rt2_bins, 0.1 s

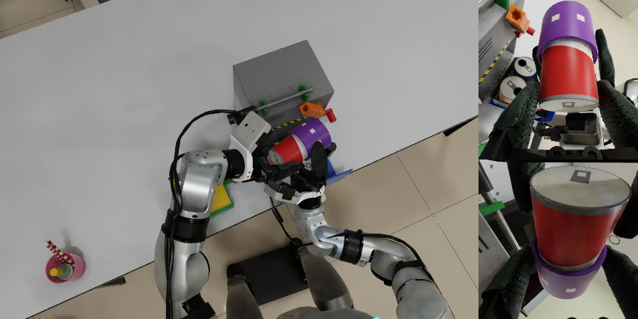R 347 -111 243, 76 -14 63, -65 -21 73, 64. L 332 -58 245, 0 -84 -54, -85 -29 45, 52. Camera 175 81 869, 28 -10 -96, -33 -94 0

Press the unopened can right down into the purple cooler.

0 128 128 128 128 128 128 177 128 126 128 128 129 128 216
